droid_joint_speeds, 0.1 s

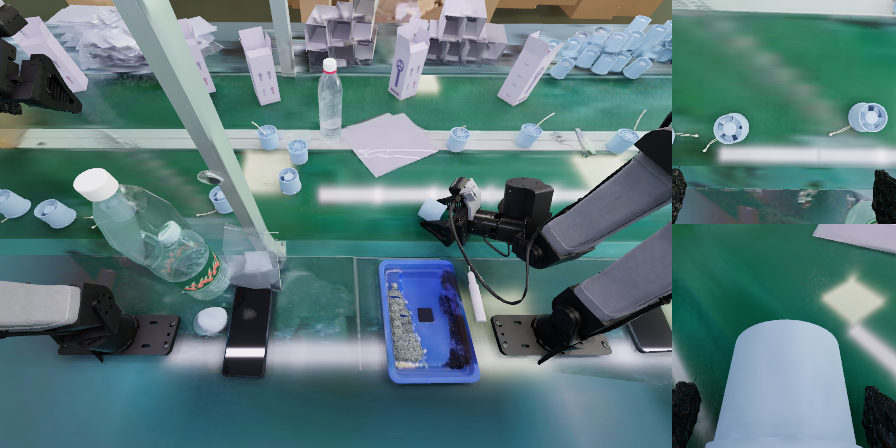R joints 15 99 10 57 -33 -17, 271 -234 23, 54 70 -47, 78 -62 -3, 80. L joints 12 77 97 -84 6 9, 276 441 306, 44 -2 -90, 0 -100 2, 94. Camera -84 3 556, 52 0 -85, 0 -100 0

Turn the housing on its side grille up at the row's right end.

[-0.01, -0.06, 0.01, -0.09, -0.01, 0.00, 0.14, 0.00, 0.00, 0.00, 0.00, 0.00, 0.00, 0.00]
